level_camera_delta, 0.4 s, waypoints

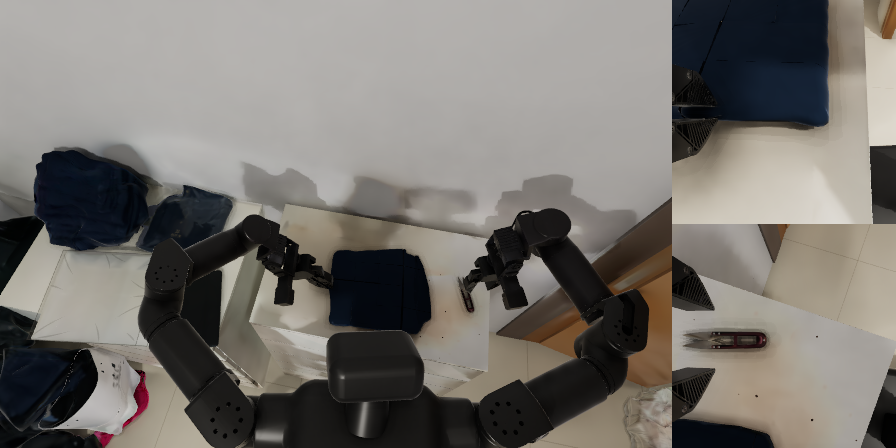R 407 1126 423, 0 100 0, -99 0 -13, 50. L -29 1192 459, 57 82 -5, -82 57 7, 10. Camera 1243, 0 87 49, 100 0 0

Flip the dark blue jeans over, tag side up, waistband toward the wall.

R443489517492550513502 L499499501501500501542
